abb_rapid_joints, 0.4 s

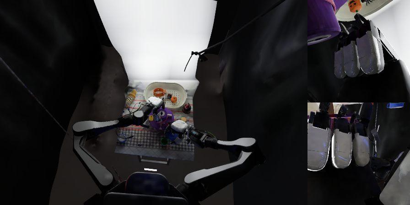R joints -52 -48 46 -10 38 -33, 312 -101 63, -40 75 -53, -88 -47 -1, 62, tips 34 116 73, 36 28 79, 22 74 7, 37 72 -7, 50 71 -23. L joints 12 -74 56 80 35 -37, 448 -42 125, -14 -63 -76, 98 -21 0, 70, tips 21 -119 81, 21 -23 83, 19 -76 9, 34 -74 0, 49 -77 -18. Camera -94 -8 1162, 52 1 -86, 4 -100 1
T_ROB_R: MoveAbsJ [-52.3,-47.6,46.4,-10.2,37.6,-32.5], vmax, fine, tool0;
T_ROB_R: g_MoveTo 62.3;
T_ROB_R: Set_thumb [33.6,115.7,73.1];
T_ROB_R: Set_index [36.2,28.4,79.5];
T_ROB_R: Set_middle [21.9,74.2,6.7];
T_ROB_R: Set_ring [37.5,72.2,-6.6];
T_ROB_R: Set_little [49.6,71.5,-22.6];
T_ROB_L: MoveAbsJ [12.2,-74.5,55.7,79.8,35.3,-37.5], vmax, fine, tool0;
T_ROB_L: g_MoveTo 70.1;
T_ROB_L: Set_thumb [21.2,-119.2,80.7];
T_ROB_L: Set_index [20.9,-22.9,83.1];
T_ROB_L: Set_middle [19.0,-75.8,9.0];
T_ROB_L: Set_ring [34.4,-74.2,0.1];
T_ROB_L: Set_little [48.8,-77.2,-18.4];

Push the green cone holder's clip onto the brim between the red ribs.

T_ROB_R: MoveAbsJ [-54.1,-51.5,43.9,-1.7,38.7,-41.7], vmax, fine, tool0;
T_ROB_R: g_MoveTo 68.4;
T_ROB_R: Set_thumb [33.7,115.5,73.0];
T_ROB_R: Set_index [36.3,28.6,79.5];
T_ROB_L: g_MoveTo 25.2;
